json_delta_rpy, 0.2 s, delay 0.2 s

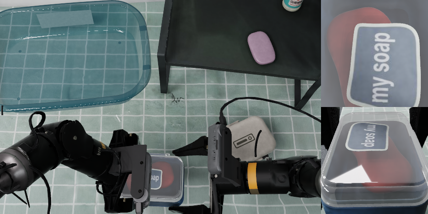R 167 -31 112, 8 91 -41, 99 -10 -3, 99. L 171 42 102, -8 -50 -86, -99 10 4, 88. Camera -5 9 890, 38 -1 -93, -4 -100 0

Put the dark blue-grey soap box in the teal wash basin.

{"right": {"position": {"x": 8.0, "y": -12.3, "z": 3.0}, "rotation": {"roll": -0.4, "pitch": 1.2, "yaw": -3.4}, "grip": 1.00}, "left": {"position": {"x": 24.6, "y": 10.5, "z": 5.1}, "rotation": {"roll": 1.2, "pitch": -0.1, "yaw": 7.9}, "grip": 0.47}}
